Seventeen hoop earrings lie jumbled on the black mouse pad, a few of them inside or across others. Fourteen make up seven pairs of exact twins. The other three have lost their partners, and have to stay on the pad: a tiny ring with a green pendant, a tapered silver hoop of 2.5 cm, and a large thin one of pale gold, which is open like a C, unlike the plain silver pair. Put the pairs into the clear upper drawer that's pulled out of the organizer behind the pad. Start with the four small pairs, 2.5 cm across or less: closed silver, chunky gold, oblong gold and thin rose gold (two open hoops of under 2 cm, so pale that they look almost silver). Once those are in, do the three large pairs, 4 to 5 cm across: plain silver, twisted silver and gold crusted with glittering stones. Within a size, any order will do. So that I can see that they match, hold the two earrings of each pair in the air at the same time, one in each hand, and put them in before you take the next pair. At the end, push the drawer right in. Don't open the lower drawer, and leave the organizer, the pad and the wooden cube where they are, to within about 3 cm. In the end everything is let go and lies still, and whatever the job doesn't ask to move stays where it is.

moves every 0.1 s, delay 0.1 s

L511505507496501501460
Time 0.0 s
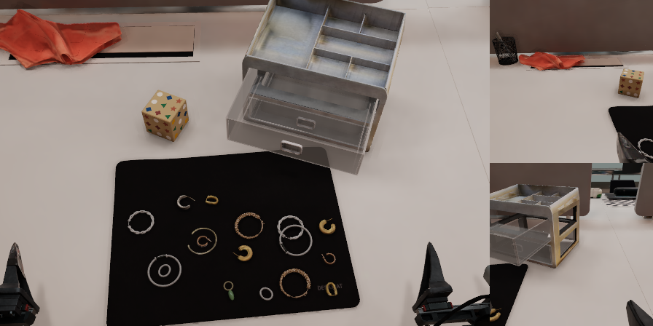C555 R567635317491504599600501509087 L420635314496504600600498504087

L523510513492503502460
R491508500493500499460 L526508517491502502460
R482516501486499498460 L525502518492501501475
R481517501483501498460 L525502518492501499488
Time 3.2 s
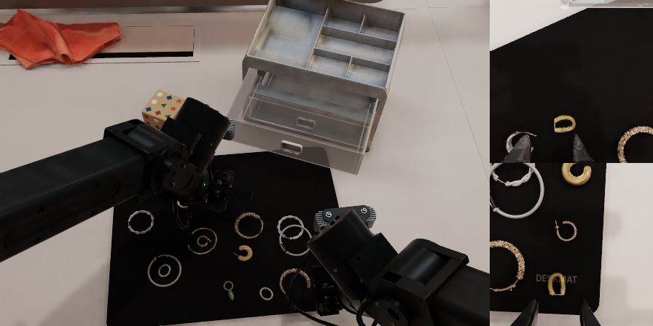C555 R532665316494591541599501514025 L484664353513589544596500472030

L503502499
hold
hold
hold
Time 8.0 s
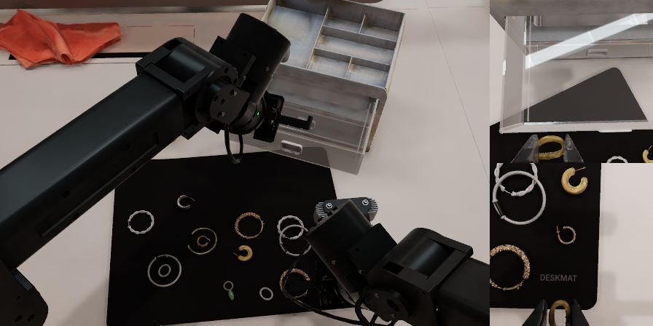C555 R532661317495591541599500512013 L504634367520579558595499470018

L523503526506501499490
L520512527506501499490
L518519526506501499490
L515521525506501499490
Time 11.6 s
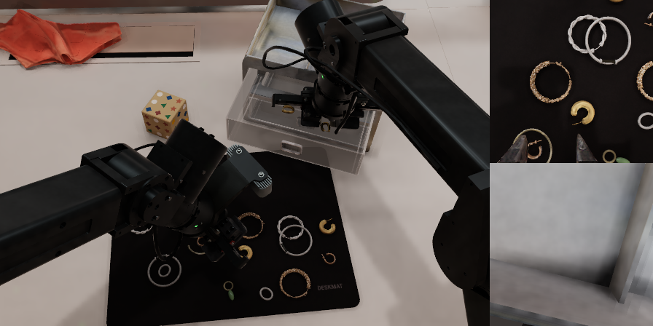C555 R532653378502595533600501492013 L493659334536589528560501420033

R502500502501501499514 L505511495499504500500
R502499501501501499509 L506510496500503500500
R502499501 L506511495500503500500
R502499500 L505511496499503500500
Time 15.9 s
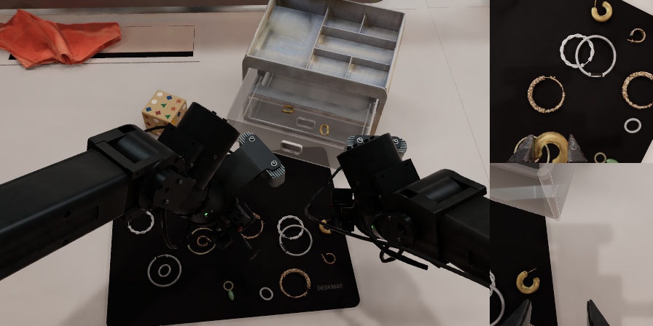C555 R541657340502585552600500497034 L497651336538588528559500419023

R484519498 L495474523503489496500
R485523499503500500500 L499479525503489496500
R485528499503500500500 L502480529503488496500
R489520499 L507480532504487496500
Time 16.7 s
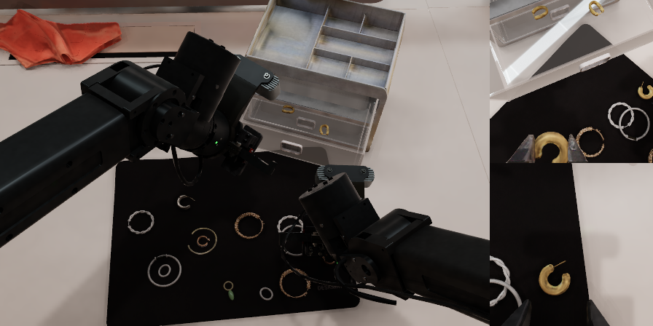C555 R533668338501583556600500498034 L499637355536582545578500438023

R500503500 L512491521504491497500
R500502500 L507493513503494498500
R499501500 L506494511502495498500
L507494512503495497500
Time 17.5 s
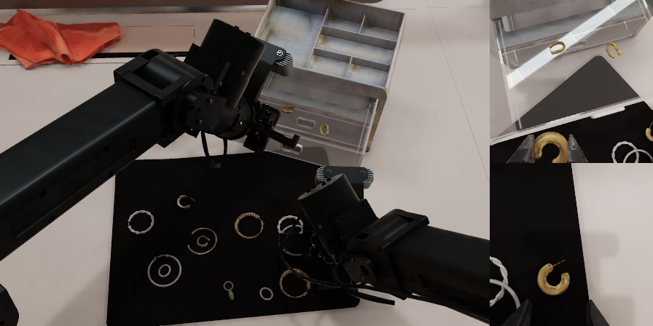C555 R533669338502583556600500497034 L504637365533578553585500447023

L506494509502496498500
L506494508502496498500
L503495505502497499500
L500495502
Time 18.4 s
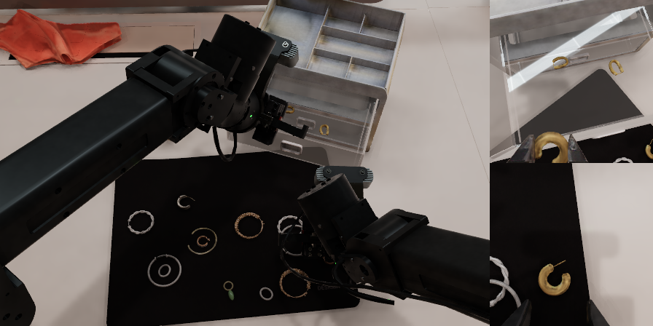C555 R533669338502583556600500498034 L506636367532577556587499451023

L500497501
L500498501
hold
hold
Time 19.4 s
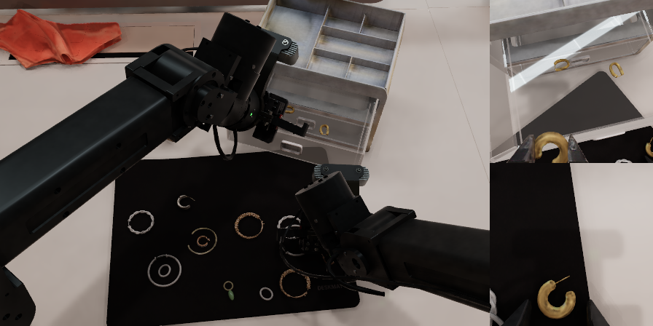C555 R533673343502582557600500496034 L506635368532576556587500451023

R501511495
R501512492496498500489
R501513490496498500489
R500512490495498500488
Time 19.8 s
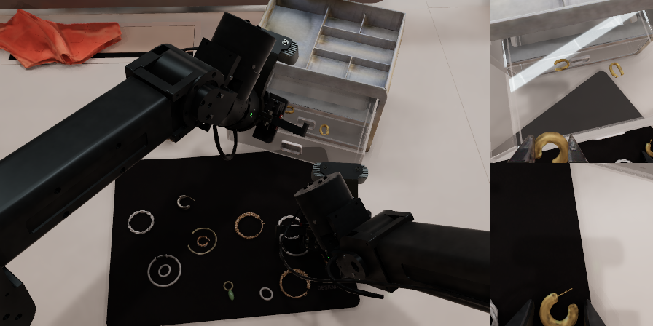C555 R533673345503579561600500496028 L506635368532576556587500451023

R500511490494498500493
R499508491494497500495
R499505491494497500495
R499493491494498500495
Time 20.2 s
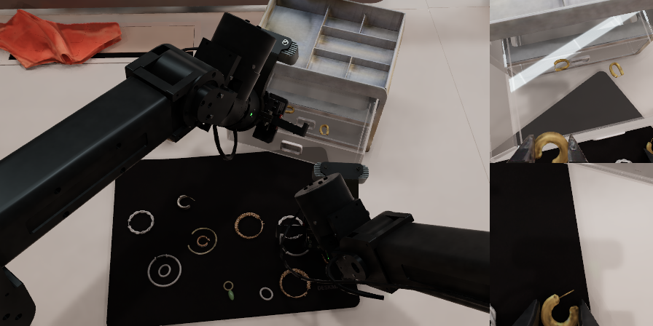C555 R533673345503579561600500495023 L506635368532576556587500451023

R500481492495498501505
R501467495497499500500
R500460497
R501476496
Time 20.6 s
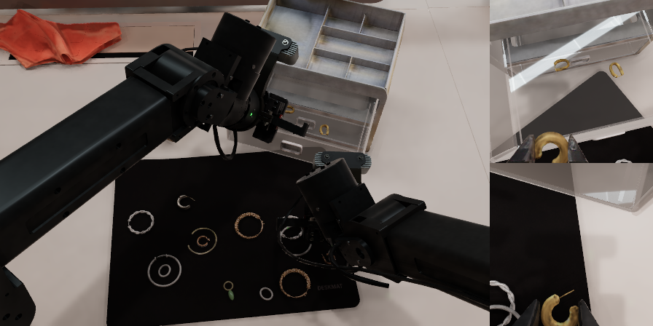C555 R533664344502582558600500497023 L506635368532576556587500451023

R502494494
R502503495
R501502497
R500501497
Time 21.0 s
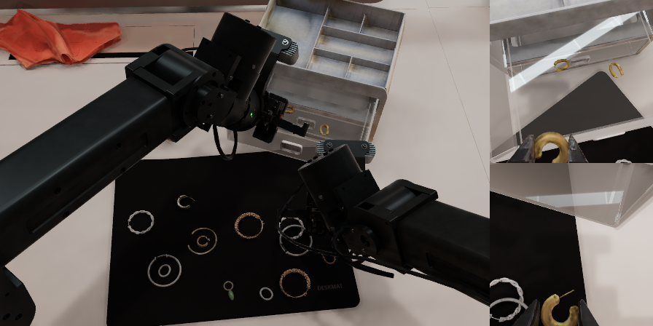C555 R533660343502582557600500497023 L506635368532576556587500451023

R500501497
R500501498
hold
hold
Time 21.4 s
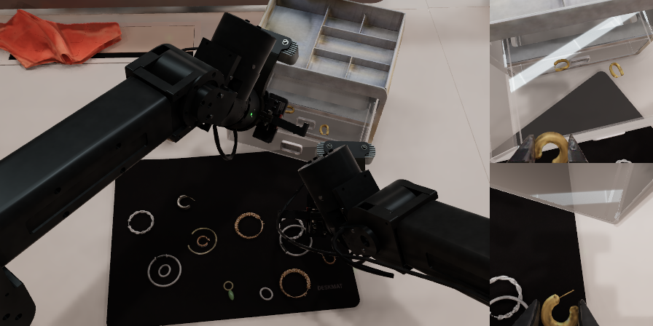C555 R533660343502582557600499497023 L506635368532576556587500451023

hold
hold
R514493500499500500500 L508506510501497499500
R527487501497500500500 L516511522502494498500
R533484503497501500500 L518516525502493498500
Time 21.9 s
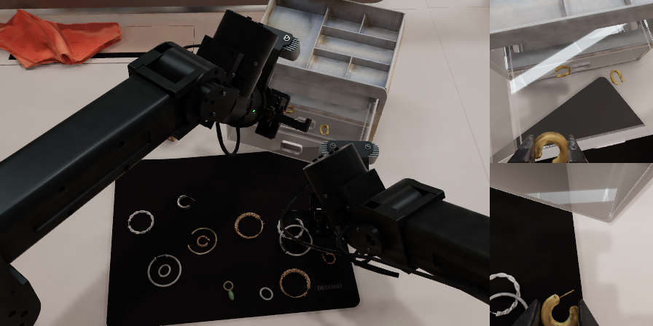C555 R536659343501583556600500497023 L508635371531575558588499453023

R531485503496500500500 L517520523502492499500
R531483503496500500500 L517517523503492498500
R530483503497500500500 L516516522503492498500
R529483504497500500500 L513516518502494499500
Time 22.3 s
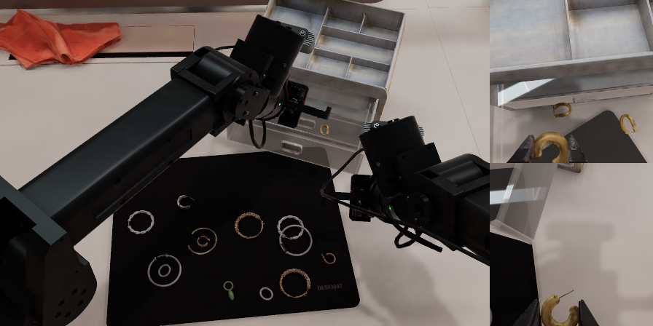C555 R548653344502586552600500495023 L514642381527572564592499462023

R529482505496499500500 L509515514501495500500
R528479509496499500500 L505514508
R528478511496500500500 L503513505
R516487507497499500500 L502509502
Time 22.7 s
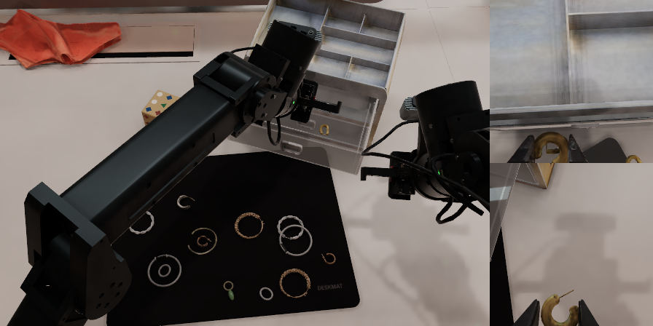C555 R560644348502587549600501494023 L518646386525570567594499467023

R507488512496499500500 L500506499499500501514
R502482521495500501500 L499505498499500501509
R503485518497500501500 L499504499
R491494515496500500500 L493488495
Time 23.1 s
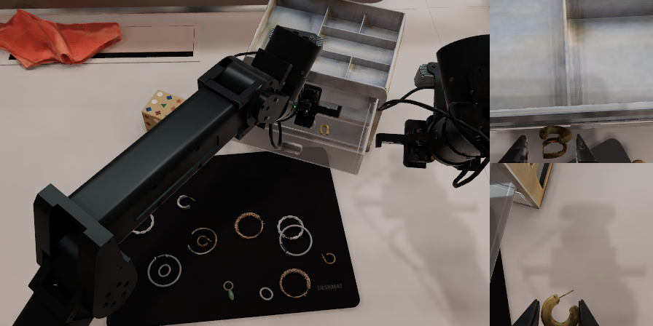C555 R563638354502589545600501493023 L518649387524571566594499467033

R479497519495500500500 L485478490
R475496522496501500500 L483471490
R475499520496502500500 L479472491501500499492
R473503520495503500500 L473482488500501500492
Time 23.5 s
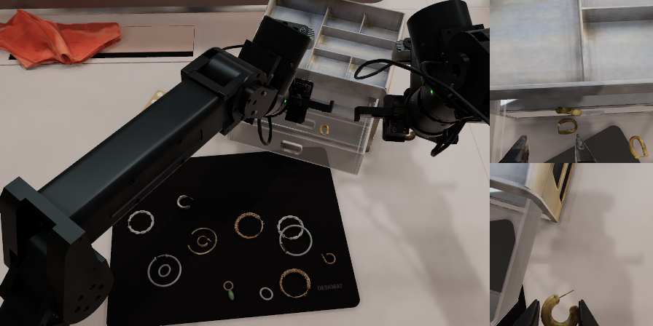C555 R555636362502591541600501494023 L513642383524571567595499467030

R473505518496503500500 L472488487499501500495
R473509517496503500500 L471487487499501500500
R473511518496502500500 L470488487
R475513517496502500500 L471492487498502500500
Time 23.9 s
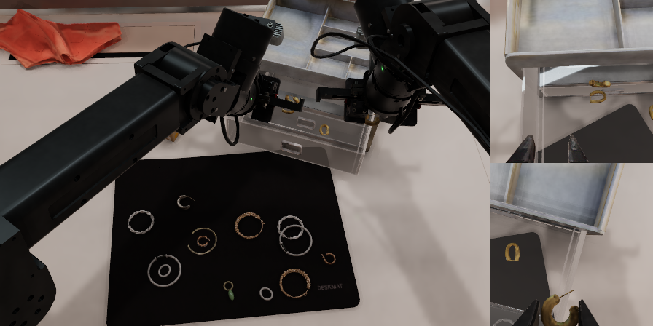C555 R544638369502593537600501492023 L501636378523572566595500468024

R478518514497502500500 L471494486498502500500
R480520514 L468495485497502501500
R482521515 L470495486497502501500
R488519513 L471497486497502501500
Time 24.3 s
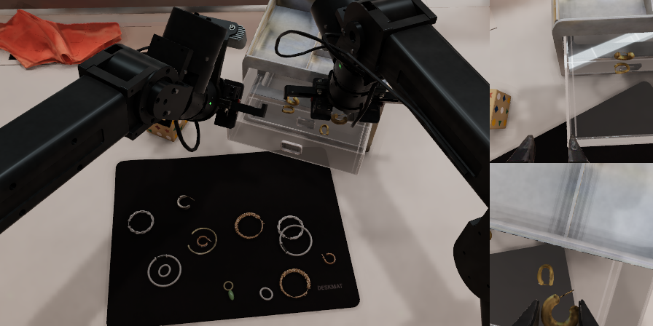C555 R534645375502594533600501492023 L489633372523574564594499467024

R494517511 L470501484497502502500
R498514509 L468502483496502502500
R499514507 L468501483497502501500
R500510505500501500514 L468502483496502501500
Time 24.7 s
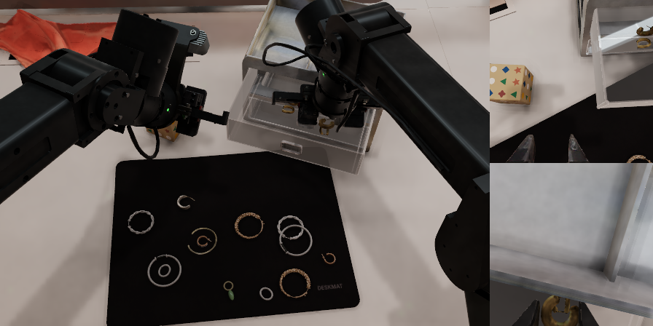C555 R532651378502594533600501491023 L477632367522576562594500467024

R500505504500501500509 L470503483496502502500
R500490497 L470504482496502502500
R499477491 L469505480496502502500
R497469482500499499500 L471506481496503501500
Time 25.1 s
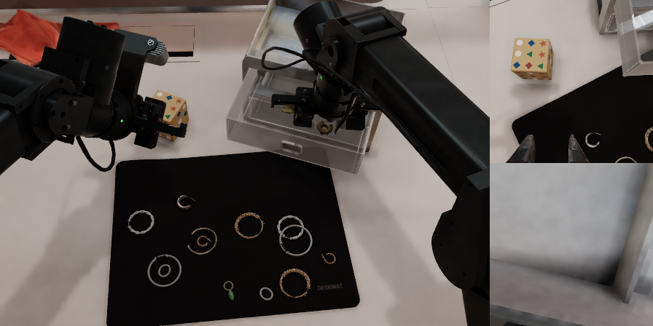C555 R531652377502595532600501491032 L464631361521578559594500467024

R494465477501498499500 L474506482496503501500
R495473480 L482506486496502501500
R495483477501497499495 L481508484496502501500
R494489471501496499495 L476509480495502501500
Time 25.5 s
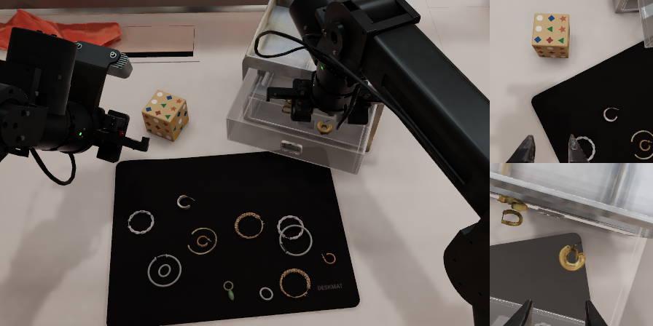C555 R529641370501594533600501494031 L454632355520580557594500466024

R490491469502494500500 L472511477495502502500
R487494470503494500500 L473512476495503502500
R487502471503494500500 L477516473495503501500
R487506471503494500500 L480518472495502501500
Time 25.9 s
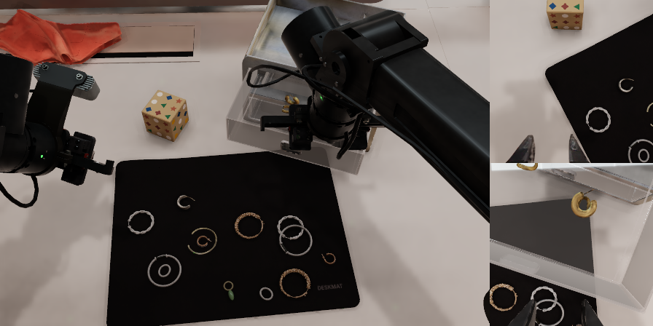C555 R526639356499594533600500501028 L444635347519582554594501466024

R487509473503493500500 L489521471496502501500
R487511474503493500500 L495524471496503501500
R487514475504493500500 L505526473496503500500
R487515475504493501500 L512526476496502500500
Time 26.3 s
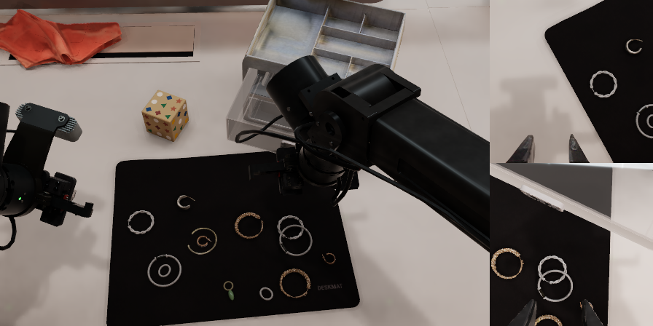C555 R521644344496594534599500511028 L439642336518585550593501464024

R487516476504493501500 L520525479497501500500
R487516477503494501500 L522524481497500500500
R487518478503494501500 L525523484497500500500
R487519478503494501500 L525523486497499500500
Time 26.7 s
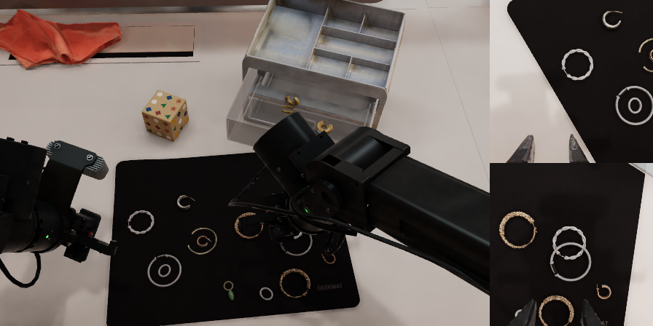C555 R517651332492593535598500521028 L447650329519587546592500461024

R487520478503494501500 L527523487496499501500
R487520479504494501500 L527524487496499501500
R488519481504495501500 L525523489497499501500
R490516486503496501500 L520520491497499501500
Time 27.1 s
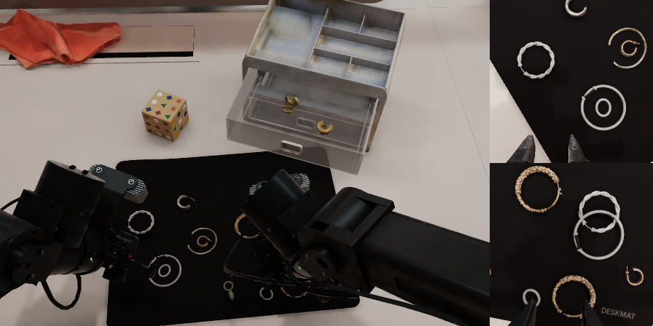C555 R513660322488593536595500530028 L458658324519588543592500461024

R491513489502497501500 L517516493
R495506495 L509511495
R496505496 L506511495
R496506496502500501500 L506512495
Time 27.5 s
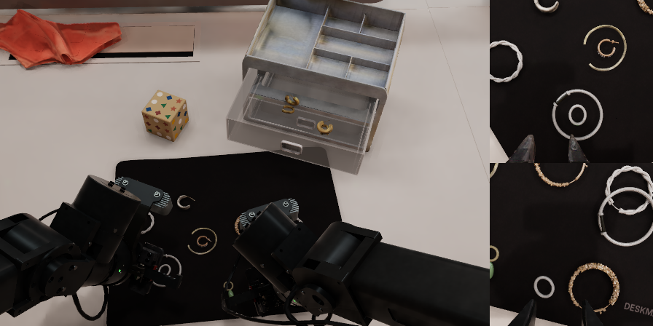C555 R511664317486592536594500535028 L464662323518589543592500461024

R496507495 L507513495497500501500
R497505497502499500500 L505511496
R497504498 L504510496
R497505497 L505508496
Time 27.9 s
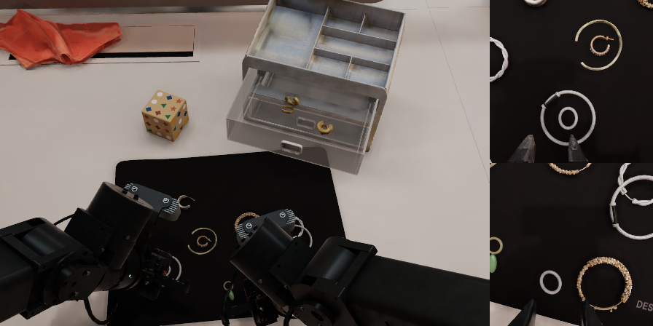C555 R510667314485592537593500536028 L466665322518589541592499461024

R497505497501500500500 L504509496
R498506497501500500500 L503510495
R499504499 L501508496
R499502501 L499506497
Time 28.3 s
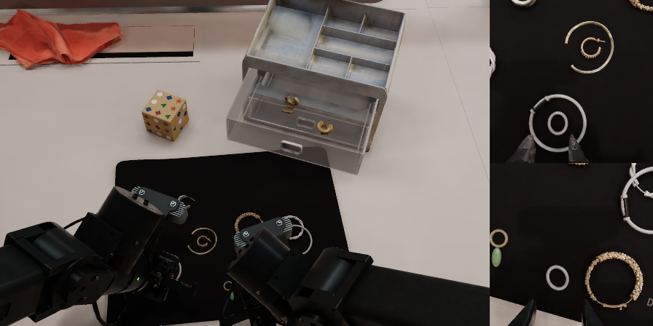C555 R509668313485592537593501537028 L468666322519589542592499461024

R500501502 L498505497
R500501502 L498505497
R500501502 L498505497
R500501502 L498505497
L499504497
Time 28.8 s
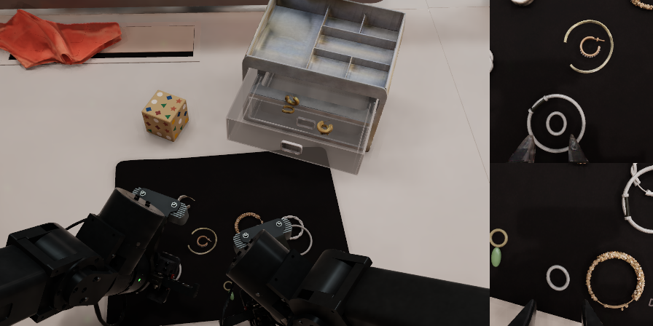C555 R509669313485591537593500537028 L468667322518589541592499461024

L499502498
hold
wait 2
R498509505 L502509504
R497518509 L505517508499500501500
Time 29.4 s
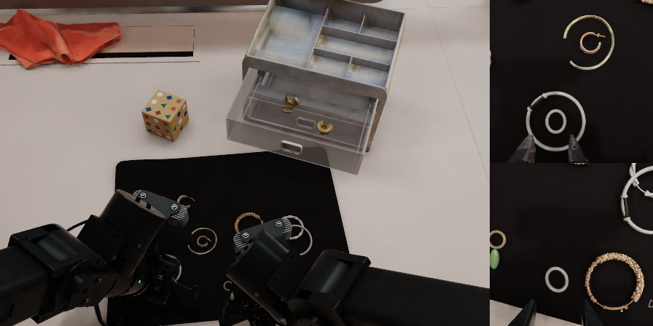C555 R509669313485591538593500537028 L468668321518590540592499461024

R498519507 L505517508
R499515503 L503513506
R501512499 L501508503
R504514494 L499506499
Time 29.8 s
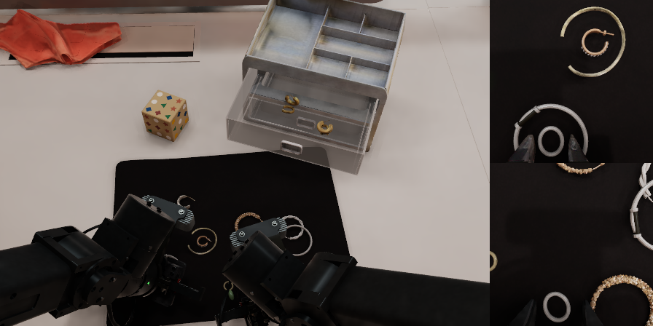C555 R507673316484590541593500536028 L469674323517590540592500461024

R506514491496499499493 L498506497
R507514490495498498493 L497507496
R506514489494498498492 L497506496498500501492
R505513489493498498494 L497505496498500501492
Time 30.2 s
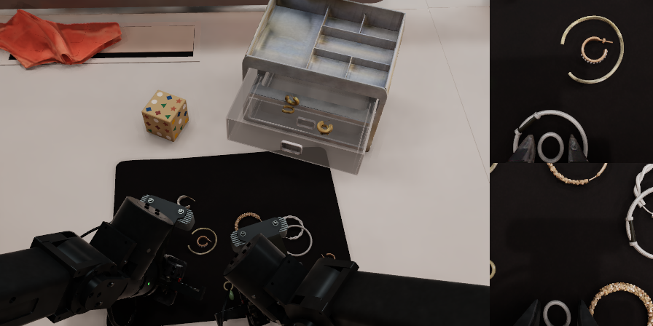C555 R507673317484588544594500535021 L470674324518589542592499462022

R505513488493498498492 L497505495497500501490
R504513488493498498494 L497505495497500501494
R503509489492498498500 L498501497497500501495
R502504490493498499500 L499497498497501501495
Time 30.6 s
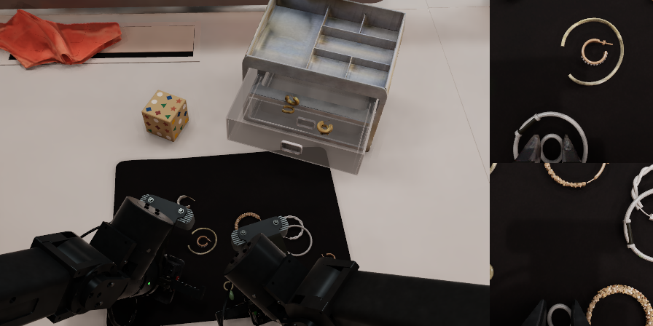C555 R507673318484588545594499535014 L470674324518589542592499462016

R502492490493498499500 L499485498497501501495
R502480491494498499500 L500474498499501500505
R503466494497499499500 L501462499
R500454502 L500457499
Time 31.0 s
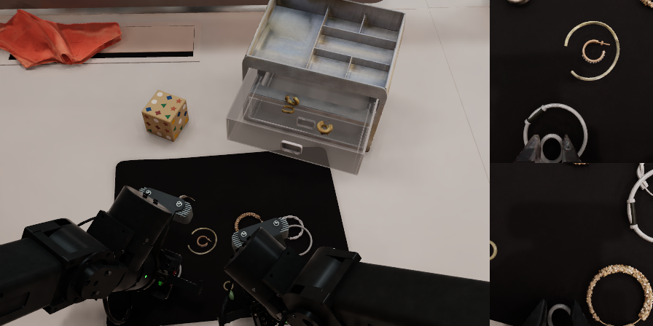C555 R508670315485592537593500536013 L469668323517590540592500462016

R500469502 L500473499
R501487501 L500490498
R501495501 L499500497
R499494502
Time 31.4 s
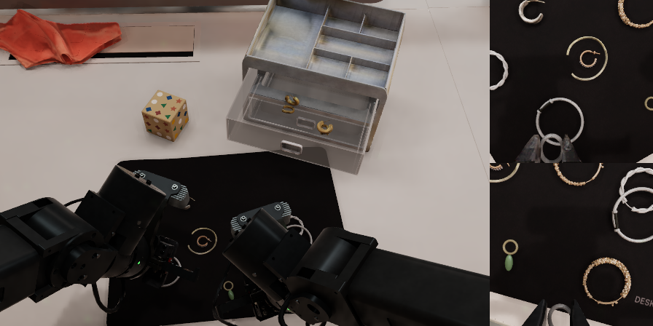C555 R508662315485592536593501537013 L469659323517590540592500462016

R499494503 L501498500
R499494503 L501498500
R499495503 L501498500
R499496503 L502498500
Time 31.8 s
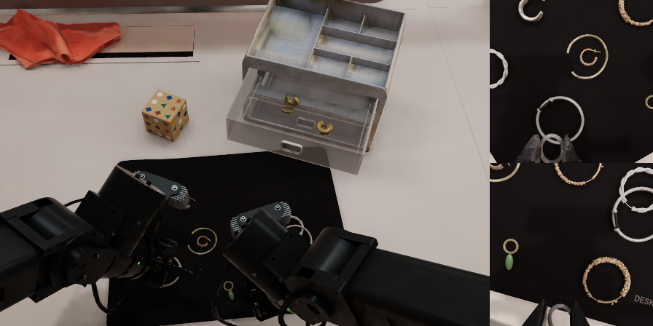C555 R508662315485592537593500537013 L469659323517590540592500462016

R499497502 L502499500
hold
hold
hold
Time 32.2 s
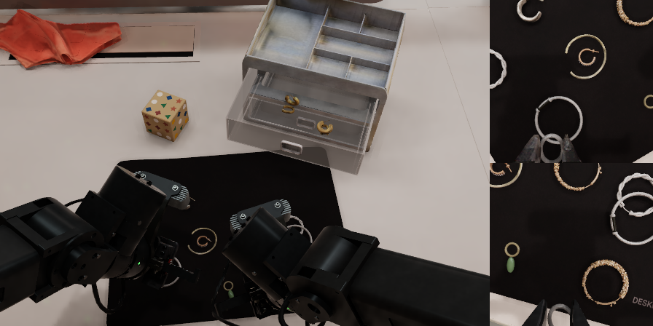C555 R508661315485591538593500536013 L469659323517590540592499461016

hold
R509503504500505500516 L503489511501499500500
R517506508500510500516 L506478522503499499500
R519507509500511500510 L505478523503499499500
R521508509500514500500 L505482521502499500500
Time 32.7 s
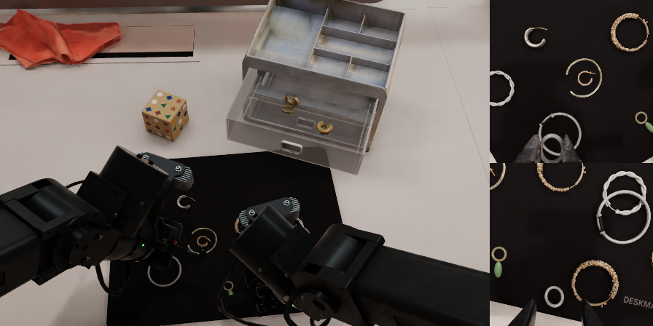C555 R512662317488591539595500530028 L471653329519588543593499462016

R523508510500516500500 L508483522502500500500
R516506507500512500500 L506489515
R516507507500513500500 L507491515501499500500
R519509508499515500500 L511489519502499500500
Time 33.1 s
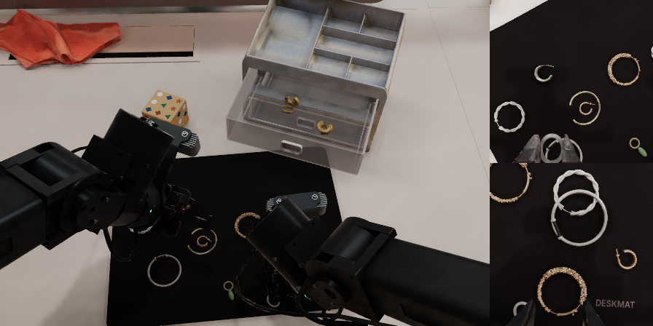C555 R518663320494591541599500515029 L474646336520586546593499462016

R526511511499518500500 L516486525504499499500
R527512511499519500500 L516486526504498499500
R528512511499519499500 L518489525504498500500
R529512511500519499500 L519490524504498500500
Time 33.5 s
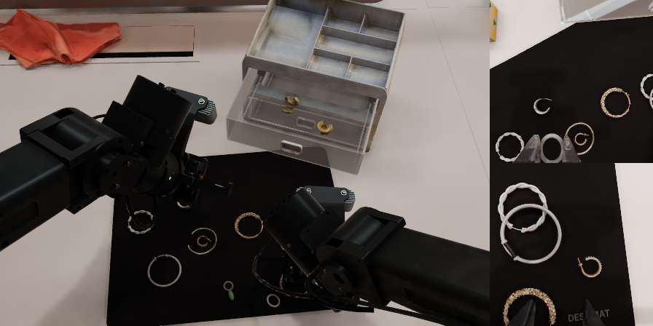C555 R526666325502591541600500493029 L481641346521583551593499463016

R520509506500512499500 L521492524504498499500
R509506502500505500500 L521493524504498499500
R502504500 L522494524504498499500
R501503499 L523495524504498499500
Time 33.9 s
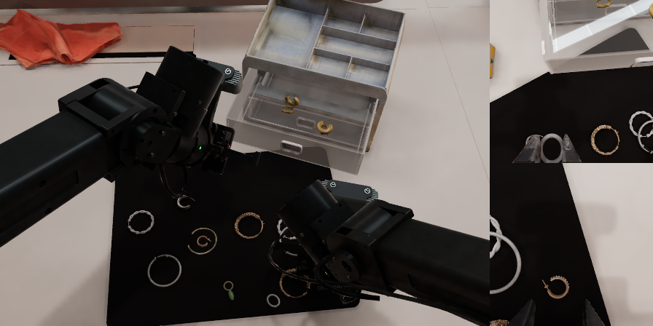C555 R532668328508591541598500480029 L489637356523580556593499464016

R501503498 L513498515
R502503499 L511501513502498500500
R502503499 L513500515502498500500
R501502499 L515500515503498500500
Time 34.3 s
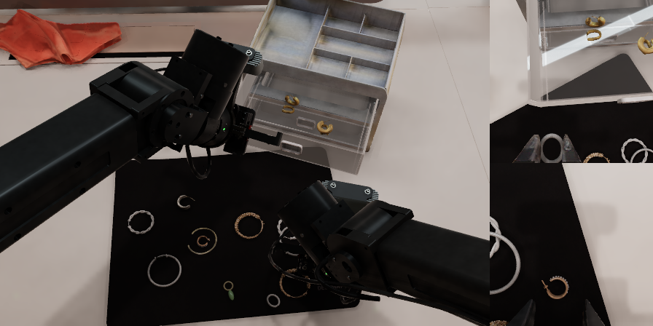C555 R532668328508591541598500480029 L496635362523578559594499465016

L508502508
L505501508
L506501509501498500500
L506502508
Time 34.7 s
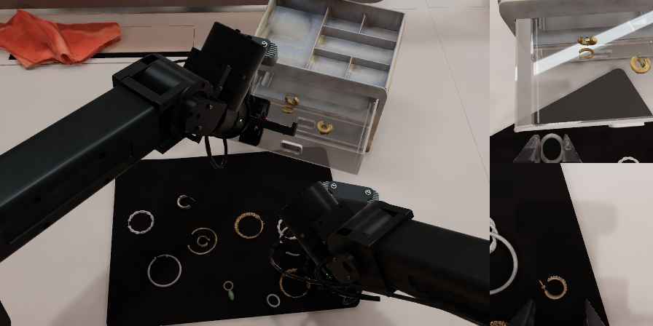C555 R533669327508591541598500480029 L500635366523576561594499465016

L505503507501499500500
L504502506
L505502507502499500500
L505501507
